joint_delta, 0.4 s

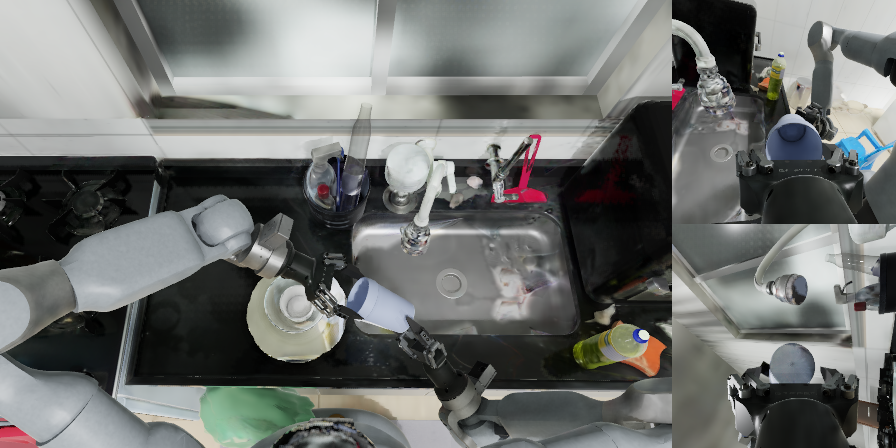R joints 1 20 -112 125 146 28 -84, 287 -121 233, 62 60 51, 33 38 -86, 86. L joints 104 55 -61 -113 -108 2 50, 310 -56 270, -24 -82 -53, -96 13 23, 78. Camera 69 -18 1132, 42 2 -91, 1 -100 -1

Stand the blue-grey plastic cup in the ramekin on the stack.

R411443540471440466470499 L457535508516541551518460
